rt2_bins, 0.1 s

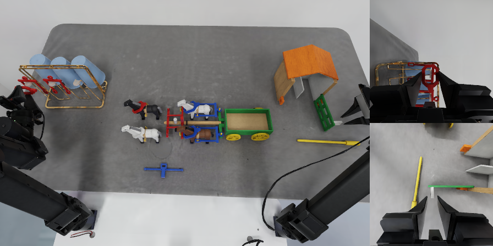R 331 -534 80, 1 37 -93, 99 9 5, 23. L 376 541 143, 94 33 0, 0 1 100, 38. Camera 3 -16 717, 43 3 -90, 3 -100 -2

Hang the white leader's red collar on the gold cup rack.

0 128 128 128 128 127 128 190 129 128 128 128 128 128 181
